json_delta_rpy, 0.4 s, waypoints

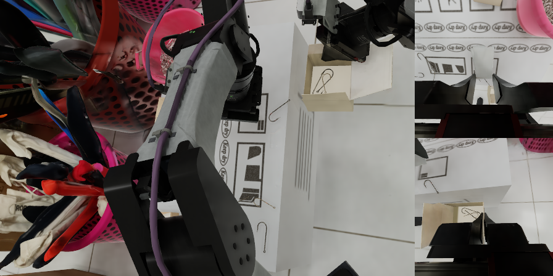R 338 -107 -28, 59 64 -50, 68 -72 -12, 2. L 338 61 47, 29 36 -89, 72 -69 -4, 42. Camera 0 5 697, 46 20 -86, -55 -70 -46

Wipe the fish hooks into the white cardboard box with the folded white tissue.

{"right": {"position": {"x": -34.5, "y": 33.1, "z": -10.7}, "rotation": {"roll": -1.0, "pitch": 2.6, "yaw": -0.2}, "grip": 0.00}, "left": {"position": {"x": -0.1, "y": 2.6, "z": -7.9}, "rotation": {"roll": 0.2, "pitch": 0.3, "yaw": 0.0}, "grip": 0.00}}
